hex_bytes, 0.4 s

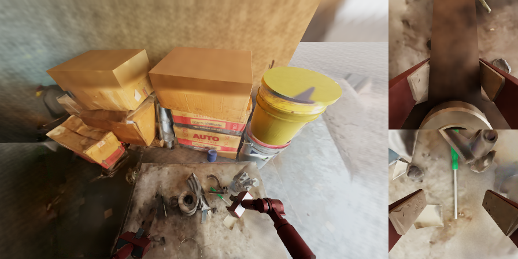R 234 937 205, -24 94 24, 71 0 71, 74. L -288 954 49, 11 92 38, 96 0 -27, 53. Base. Camera 1014, 0 75 66, 100 0 0

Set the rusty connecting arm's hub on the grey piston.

8008008008008008000009F287E4F28037FA802D80800800800
